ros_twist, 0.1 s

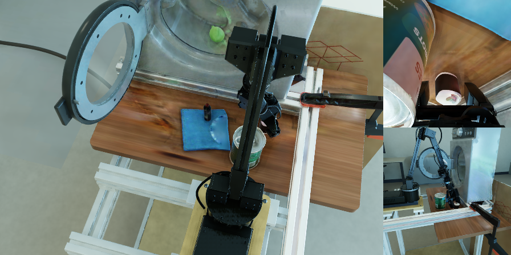R 252 -32 24, 25 -29 -92, 75 66 -1, 49. Camera -293 1 861, 50 13 -86, 27 -96 1

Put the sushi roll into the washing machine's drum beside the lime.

twist: {linear: {x: 0.003, y: -0.001, z: -0.005}, angular: {x: 0.01, y: 0.00, z: 0.04}}
gripper: {position: 0.024}
